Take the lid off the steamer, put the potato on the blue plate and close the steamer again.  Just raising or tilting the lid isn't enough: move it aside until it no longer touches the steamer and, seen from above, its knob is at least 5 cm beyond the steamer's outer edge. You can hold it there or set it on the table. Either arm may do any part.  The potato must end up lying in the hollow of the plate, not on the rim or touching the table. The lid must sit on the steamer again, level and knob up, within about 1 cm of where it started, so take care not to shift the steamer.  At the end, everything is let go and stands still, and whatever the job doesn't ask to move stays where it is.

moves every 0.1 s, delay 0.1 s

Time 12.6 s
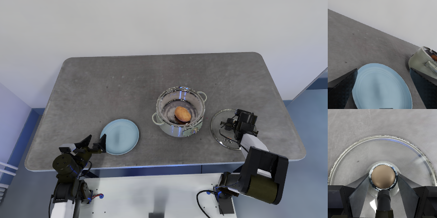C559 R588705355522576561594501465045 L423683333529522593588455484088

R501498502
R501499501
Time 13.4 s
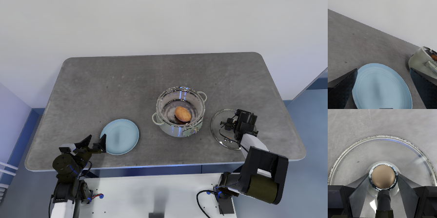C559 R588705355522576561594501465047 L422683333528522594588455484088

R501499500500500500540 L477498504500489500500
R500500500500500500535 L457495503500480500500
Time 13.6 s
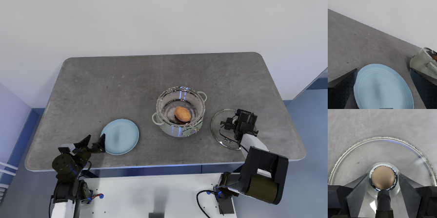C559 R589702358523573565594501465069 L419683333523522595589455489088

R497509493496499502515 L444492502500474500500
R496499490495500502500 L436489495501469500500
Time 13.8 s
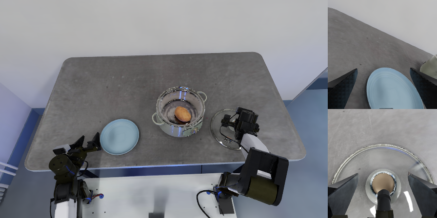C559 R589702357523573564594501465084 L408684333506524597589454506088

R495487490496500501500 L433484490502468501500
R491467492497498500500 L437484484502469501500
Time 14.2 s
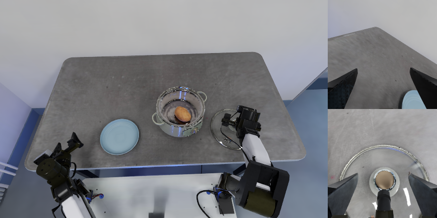C559 R586690356521574564595501467084 L384682327466525591579454542088

R465458498482479497500 L472486487502485502500
R455470501479473496500 L486487493502492502500
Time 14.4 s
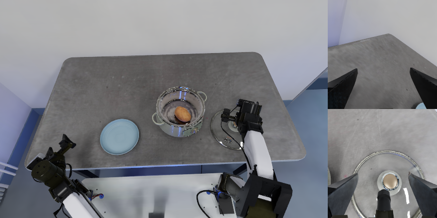C559 R579680357516578561598497478084 L378681324458525587574454549088

R449479503478472496500 L493489497502496502500
R444491505478472496500 L497490499502499502500
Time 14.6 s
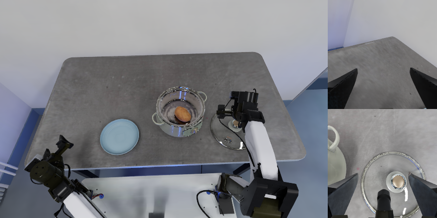C559 R569675358507584553600493498084 L377681323455525586573454551088

R443496507478472495500 L498490500502499502500
R442502507479471494500 L499490500502500502500
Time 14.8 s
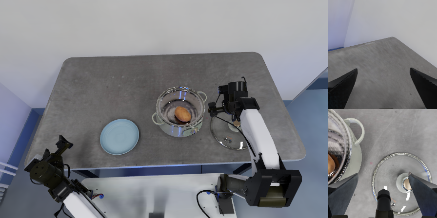C559 R555674361500592540597491522084 L377681323455524586573454551088

R442504508479471494500 L499491500
R442507508479471494500 L499492500
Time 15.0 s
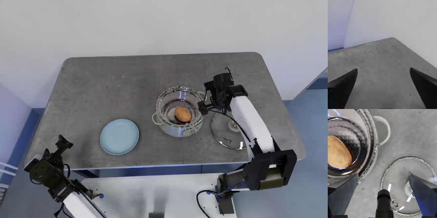C559 R546674363497595531593490537084 L376680323455523586573454551088

R443507508480472495500 L500495500
R448509505481474495500 L500497500
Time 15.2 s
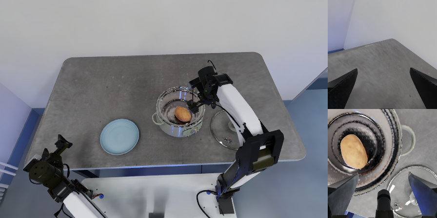C559 R534675366497598520584492554084 L376679323455523586573454550088

R453509504482475495500
R466508501485481496500
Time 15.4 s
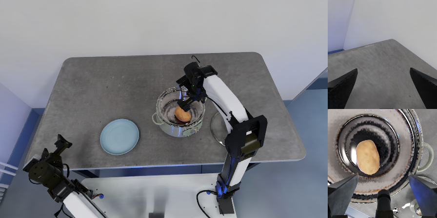C559 R524677368498599511574495567084 L376679323455522586573454550088

R477506498488486497500
R490503495492493499500
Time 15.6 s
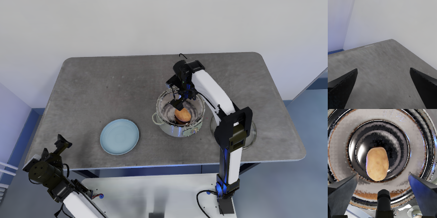C559 R519678368499600504567498574084 L376679323455522586573454550088

R498502494495497499500
R501501494497499500500
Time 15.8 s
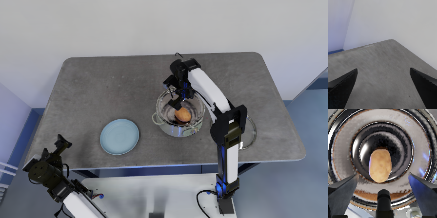C559 R518678368499600502566499575084 L376679323455522586573454550088

R501502496
R501502496
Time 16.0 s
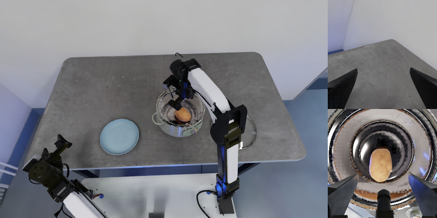C559 R518678368499600502566499575084 L376678323455522586573454550088

R501502496
R501501497
R501501497
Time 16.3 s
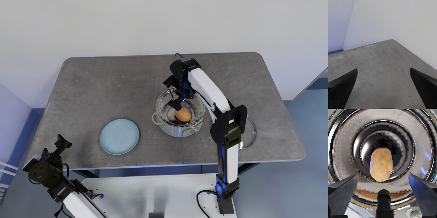C559 R518678367499600501565500576084 L376678323455522586573454550088

hold
hold
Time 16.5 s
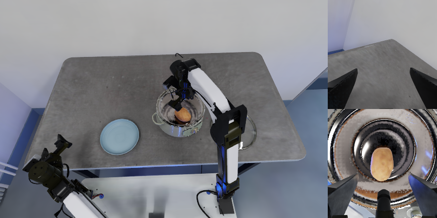C559 R518678367499600500565500576084 L376678323455522586573454550088

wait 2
R503511497500503500500
R506522494500507500500
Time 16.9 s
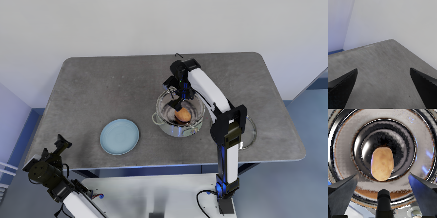C559 R519679366500600499565501576084 L376678323455522586574454550088

R506538496501507500500
R504548499502507500500
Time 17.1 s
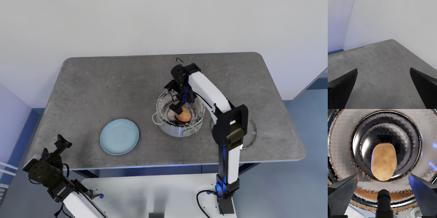C559 R521686364500600498568501573084 L376678323455522586573454550088

R501542503502504501500
R499531506503502501500
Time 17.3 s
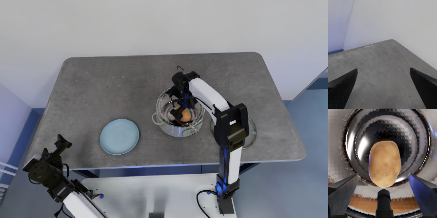C559 R521696363501600497570501571084 L376678323455522586574454550088

R498514506503501501500
R499506504
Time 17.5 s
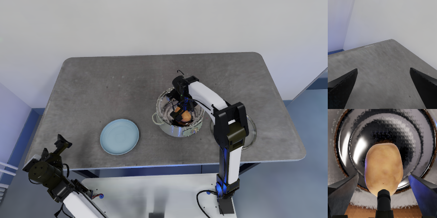C559 R521699364500600499570501571084 L376678323455522586574454550088

R500500503
R500500502
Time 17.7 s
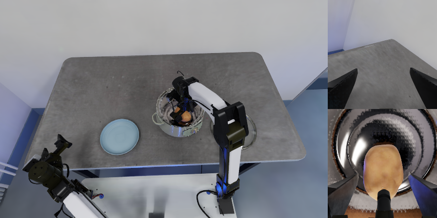C559 R521699364500600499570501571084 L376678323455522586574454550088

R499500502
hold
hold
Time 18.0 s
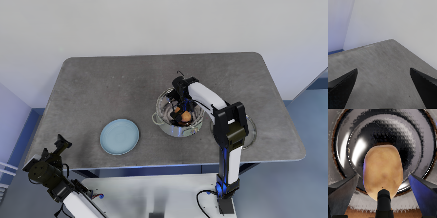C559 R521699364500600500571501571084 L376678323455522586574454550088

hold
hold
